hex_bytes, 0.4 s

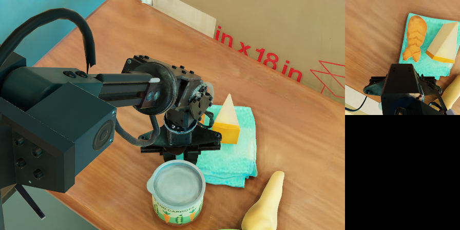R 10 583 327, 1 100 2, 100 -1 4, 9. Camera 606, 0 83 56, 100 0 0

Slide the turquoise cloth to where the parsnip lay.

8CB7107CA8057FD8C2FFF
